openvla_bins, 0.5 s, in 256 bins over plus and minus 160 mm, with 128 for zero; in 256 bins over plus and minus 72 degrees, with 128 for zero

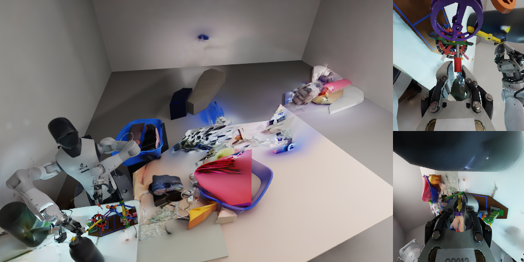R -766 685 1337, 75 62 24, -66 66 37, 7. L -767 566 1531, 6 99 -12, 2 -12 -99, 17. Camera 1658, 0 -78 -62

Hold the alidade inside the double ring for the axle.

132 125 138 128 128 128 0 128 128 128 128 128 128 0
